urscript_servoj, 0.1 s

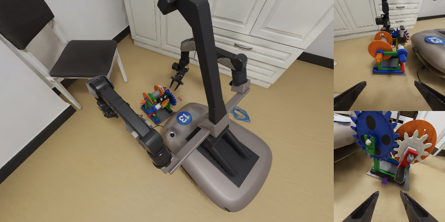R joints 4 154 -88 -5 45 -105, 354 -181 141, -4 73 -69, 95 23 19, 42. L joints 3 134 -68 -3 -47 95, 342 232 242, -1 -71 -70, -100 2 -1, 95. Camera -182 429 1061, 38 -38 -85, -71 -71 0
servoj([0.0735, 2.6859, -1.5444, -0.0812, 0.7792, -1.8328]) # right
rq_move(144) # right
servoj([0.0588, 2.3417, -1.1808, -0.0569, -0.8173, 1.6496]) # left
rq_move(1) # left

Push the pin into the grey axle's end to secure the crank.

servoj([0.0958, 2.6989, -1.5560, -0.0585, 0.6655, -1.9469]) # right
rq_move(145) # right
servoj([0.0589, 2.3420, -1.1761, -0.0601, -0.8145, 1.6433]) # left
rq_move(0) # left
